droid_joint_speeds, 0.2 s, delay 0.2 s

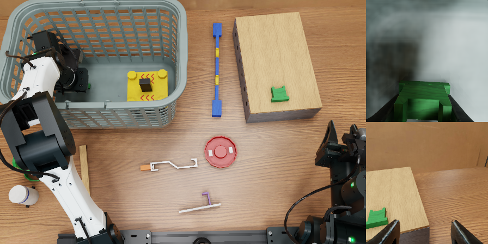R joints -12 12 14 -11 -1 0, 239 -300 225, 96 -20 -17, -21 -98 -1, 45. L joints 18 129 96 -43 5 19, 466 381 32, 26 -1 -97, 0 -100 1, 36. Camera 21 35 895, 34 3 -94, -2 -100 -4

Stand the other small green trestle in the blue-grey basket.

[0.00, 0.00, 0.00, 0.00, 0.00, 0.00, 0.48, -0.01, -0.01, 0.03, -0.02, -0.01, -0.01, 0.48]
